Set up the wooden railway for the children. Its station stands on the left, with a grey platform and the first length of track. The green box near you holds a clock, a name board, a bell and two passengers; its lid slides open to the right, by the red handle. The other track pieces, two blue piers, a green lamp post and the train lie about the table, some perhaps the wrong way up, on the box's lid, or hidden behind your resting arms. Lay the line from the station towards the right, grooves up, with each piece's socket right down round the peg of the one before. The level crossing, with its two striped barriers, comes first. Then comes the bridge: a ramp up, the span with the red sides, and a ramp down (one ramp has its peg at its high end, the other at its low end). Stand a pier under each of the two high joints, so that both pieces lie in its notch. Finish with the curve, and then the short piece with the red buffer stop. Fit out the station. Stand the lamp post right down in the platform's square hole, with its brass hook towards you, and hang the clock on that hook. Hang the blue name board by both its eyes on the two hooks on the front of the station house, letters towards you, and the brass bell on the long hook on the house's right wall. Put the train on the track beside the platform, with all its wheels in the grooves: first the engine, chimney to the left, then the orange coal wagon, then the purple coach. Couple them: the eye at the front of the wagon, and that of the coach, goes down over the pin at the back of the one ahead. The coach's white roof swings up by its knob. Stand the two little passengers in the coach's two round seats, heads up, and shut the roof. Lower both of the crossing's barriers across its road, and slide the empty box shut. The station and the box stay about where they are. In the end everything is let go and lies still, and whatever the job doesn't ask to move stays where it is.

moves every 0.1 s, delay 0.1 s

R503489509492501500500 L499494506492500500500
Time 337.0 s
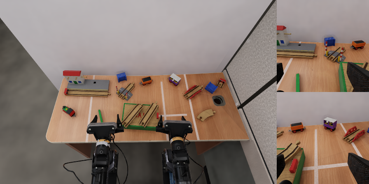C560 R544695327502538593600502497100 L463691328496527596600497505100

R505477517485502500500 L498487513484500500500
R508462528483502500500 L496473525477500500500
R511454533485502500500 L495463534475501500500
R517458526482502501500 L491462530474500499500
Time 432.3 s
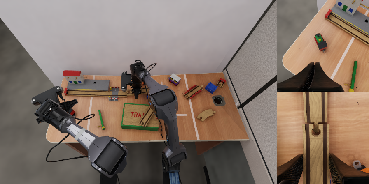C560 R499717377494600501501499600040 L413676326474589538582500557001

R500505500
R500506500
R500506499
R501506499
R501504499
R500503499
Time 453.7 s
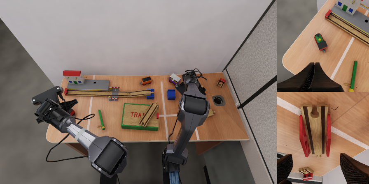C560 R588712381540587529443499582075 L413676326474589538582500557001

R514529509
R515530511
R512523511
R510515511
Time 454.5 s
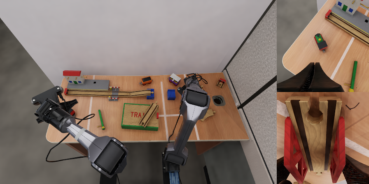C560 R594725384540587528442501581075 L413676326474589538582500557001

R501498503
R501498503
R501498502
R501498502
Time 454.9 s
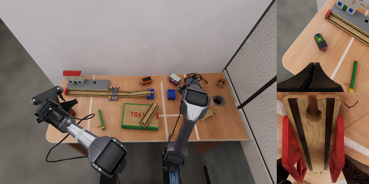C560 R594725384540587528442500581075 L413676326474589538582500557001

R500498501500500499462
R500499501500500499462
R500500500500500500476
R499500500499500500489
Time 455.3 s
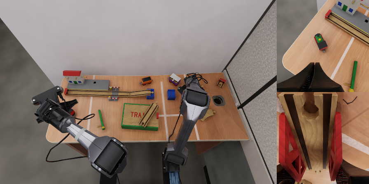C560 R594725385541587529442500582049 L413676326474589538582500557001

R499500500499500500489
R499500500500500500489
hold
hold
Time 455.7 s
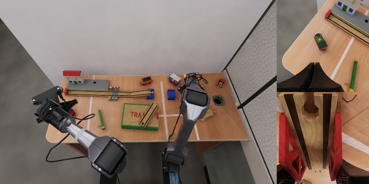C560 R594725385541587529442500582049 L413676326474589538582500557001

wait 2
R498482495500503500490
R496464492500507500490
R488450480500517500490
R481443471500524500490
R471459458501529501490
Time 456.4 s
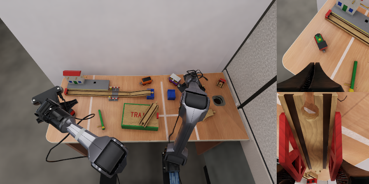C560 R592716381543587523451501587049 L413676326474589538582500557001

R465477448501531501490
R461492441501531501490
R461499438500531500490
R466514444500531499490
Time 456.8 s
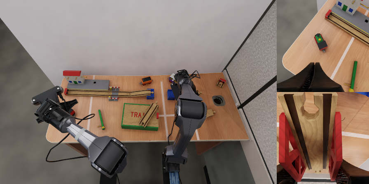C560 R580708365547588508482500598049 L413676326474589538582500557001

R470528451501532499490
R478535467501525499490
R484537480501517499490
R492525491500509500490
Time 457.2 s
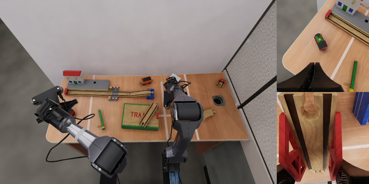C560 R569716351548587494513500599049 L413676326474589538582500557001

R496514497500503500490
R500504500
R500502499
R500502499
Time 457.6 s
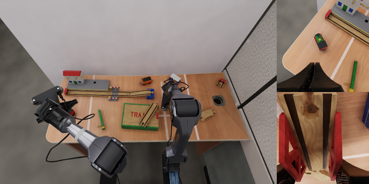C560 R568720350548587491519500598049 L413676326474589538582500557001

R501502499
hold
hold
hold
hold
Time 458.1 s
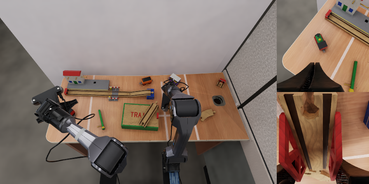C560 R568721350548587491518500598049 L413676326474589538582500557001

hold
R500503500
R500506500
R499507501
R499508501
R499508501
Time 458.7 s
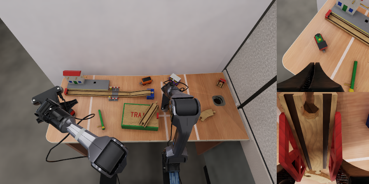C560 R568723350548587491518500598049 L413676326474589538582500557001

R500508500
R500505500
R500502500
hold
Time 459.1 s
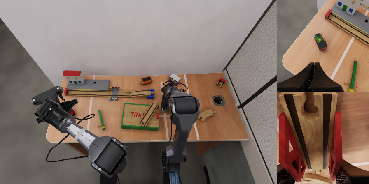C560 R568725350548587491518500598049 L413676326474589538582500557001

hold
hold
R500500500500500501516
R500500500500500501516
R499500500500500501510
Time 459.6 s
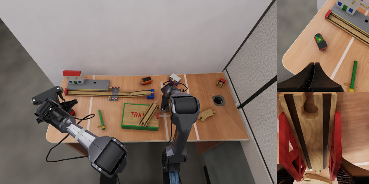C560 R568725350548587491518500598057 L413676326474589538582500557001

hold
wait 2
R491486501
R484473503
R479459504
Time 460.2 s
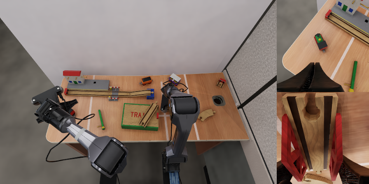C560 R567724350547588491518501598063 L413676326474589538582500557001

R477452505
R484465502
R492480500
R498491499
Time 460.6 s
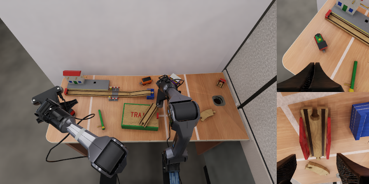C560 R560713351547588492517500599063 L413676326474589538582500557001

R500494500
R501495501
R501495501
R500495501
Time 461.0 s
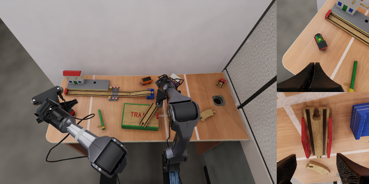C560 R560712351548588491517501598063 L413676326474589538582500557001

R500496500
hold
hold
hold
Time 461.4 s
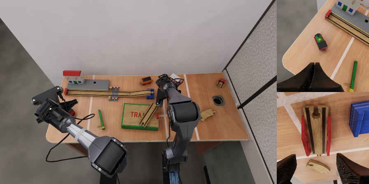C560 R560711351548587491518500598063 L413676326474589538582500557001

hold
R501499500502500509512
R502497500504500519512
R503495501506500529507
R503494501507499534500
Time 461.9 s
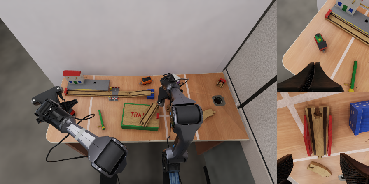C560 R561710350537593492519501598074 L413676326474589538582500557001

R502501503507498531500
R501507504507498527500
R500508505506499516500
R499506504504499508500
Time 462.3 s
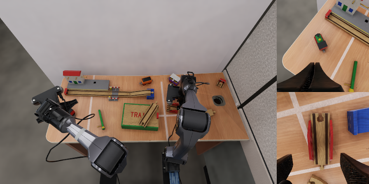C560 R562709350504600497518502598075 L413676326474589538582500557001

R499505501501500503500
R500505500
R500505500
R501505500
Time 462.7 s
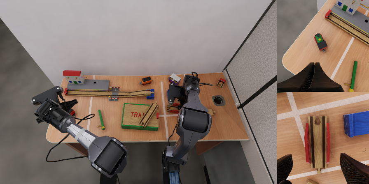C560 R562709351500600500517500599075 L413676326474589538582500557001

R501505499
R500504499
R500503499
R500502500
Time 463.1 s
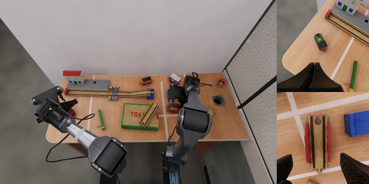C560 R562710351500600500518500598075 L413676326474589538582500557001

hold
hold
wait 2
R500511501
R499523501
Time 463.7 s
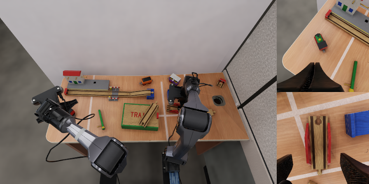C560 R562711351499600499518501598075 L413676326474589538582500557001

R499533501
R499536501
R499529502
R499522502
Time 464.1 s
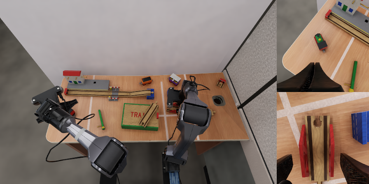C560 R562721350499600499518501598075 L413676326474589538582500557001

R499511502
R499505501
hold
hold
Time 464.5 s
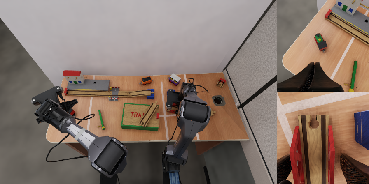C560 R562725351500600500518500598075 L413676326474589538582500557001

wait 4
R499500499500500500461
R500500500501500500461
R500500500501501500476
R500499500501500500488
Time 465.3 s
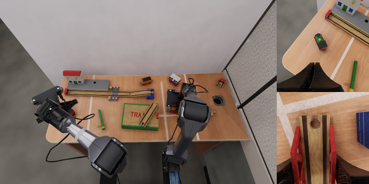C560 R562725351499600499518501598049 L413676326474589538582500557001

R500499500500500500488
R500499500500500500488
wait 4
R498484503
R496469505501499500490
R485461518501496499490
R475459530501494499490
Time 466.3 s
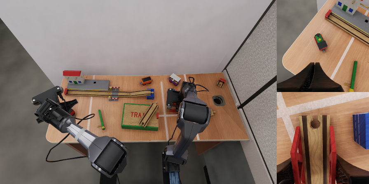C560 R561721352499600500517500599049 L413676327474589538582500557001

R466468539501493500490
R464477542500493500490
R463486542499493499490
R462489542498493499490
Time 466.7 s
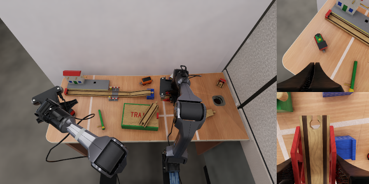C560 R550711365499600502508498600049 L413676326474589538582500557001

R469498532498495499490
R477507521498497499490
R489509509
R497505504
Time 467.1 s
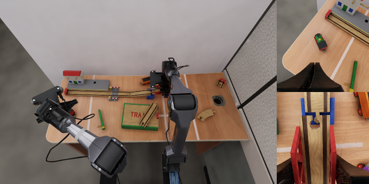C560 R538712375499600501502499600049 L413676327474589538582500557001

R501500504
R502498504
R503498504
R502498503
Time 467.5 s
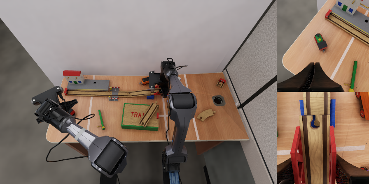C560 R538713375499600500502500600049 L413676326474589538582500557001

R502498502
R502499501
hold
hold
